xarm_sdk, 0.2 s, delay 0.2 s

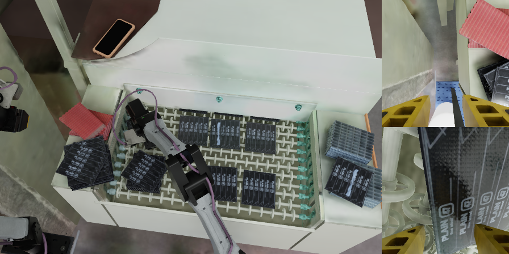R 439 29 130, 38 5 -93, 84 40 36, 45. L 273 361 418, 44 1 -90, 0 -100 -1, 29. Camera -147 -201 1213, 51 8 -86, 15 -99 0
right.set_servo_cartesian([439.2, 29.5, 130.5, 158.6, 6.5, 112.9])
right.set_gripper_position(405)
left.set_servo_cartesian([273.3, 360.7, 417.6, -179.4, -26.4, -0.1])
left.set_gripper_position(263)

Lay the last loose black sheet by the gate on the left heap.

right.set_servo_cartesian([449.8, 36.2, 128.9, 156.6, 6.7, 113.1])
right.set_gripper_position(410)
left.set_servo_cartesian([273.2, 360.7, 417.9, -179.4, -26.5, 0.0])
left.set_gripper_position(267)
